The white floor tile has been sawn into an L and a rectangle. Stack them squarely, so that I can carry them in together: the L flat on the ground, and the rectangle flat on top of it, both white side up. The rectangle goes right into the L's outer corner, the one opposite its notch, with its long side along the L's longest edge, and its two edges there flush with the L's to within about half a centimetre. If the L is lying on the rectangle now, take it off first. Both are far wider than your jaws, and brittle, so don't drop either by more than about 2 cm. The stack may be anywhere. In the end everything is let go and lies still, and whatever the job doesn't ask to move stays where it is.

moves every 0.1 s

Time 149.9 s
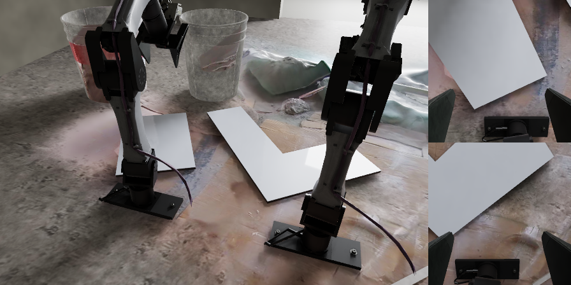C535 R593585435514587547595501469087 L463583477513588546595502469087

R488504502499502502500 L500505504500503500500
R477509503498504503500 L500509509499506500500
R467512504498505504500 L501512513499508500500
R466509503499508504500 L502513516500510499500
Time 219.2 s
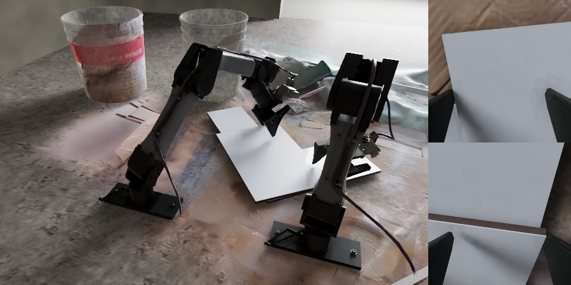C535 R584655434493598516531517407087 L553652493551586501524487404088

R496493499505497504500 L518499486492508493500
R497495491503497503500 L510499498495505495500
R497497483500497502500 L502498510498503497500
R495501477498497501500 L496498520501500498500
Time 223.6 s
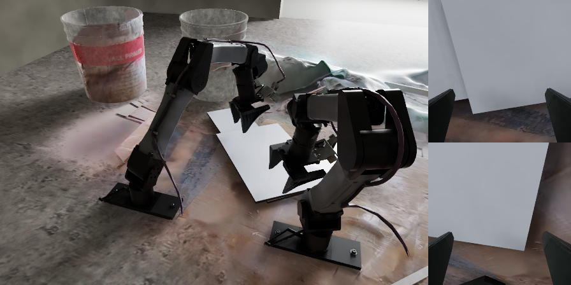C535 R547648418494598517530518407087 L527645485519598490527485405088

R500513502 L498517497
R500511502 L497518495497499502500
R500511502 L498517496
R500511502 L497518496
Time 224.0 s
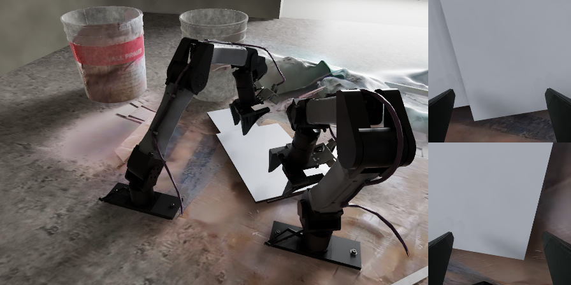C535 R547651419494598518530519407087 L527648486519598491527486405088

R500511502 L497519495497499502500
R500510501 L497519495497499502500
R500506501 L497517495497499502500
R500504502 L497514495497500502500
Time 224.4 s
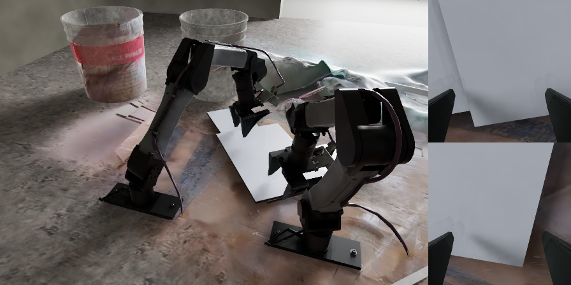C535 R547653418494598518530519407087 L527650486519598491527486405088

R500502503 L497513495497499502500
R500502502 L497513495497500502500
R500502502 L497512495497499502500
R500502502 L497512495497499502500
R500502502 L497510496497499502500
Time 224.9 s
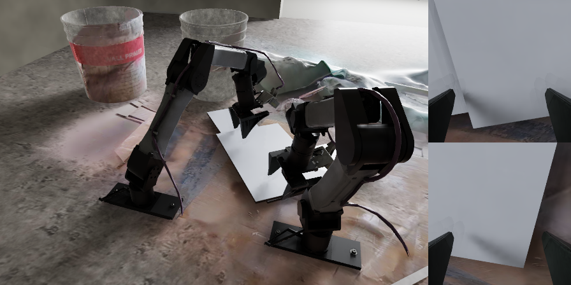C535 R547654419494598518530519407087 L526651485519598490527485405088

L498508497
L499507498
L499507498
L499506498
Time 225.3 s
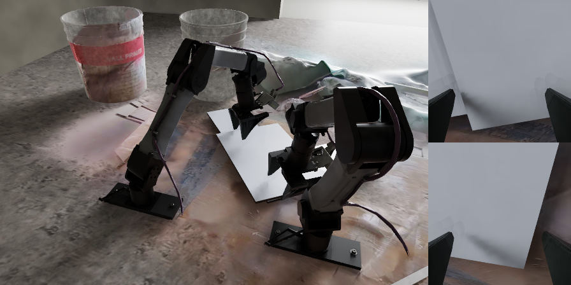C535 R547654419494598517531519407087 L526652485518598489527485405088

L500504498
hold
hold
hold
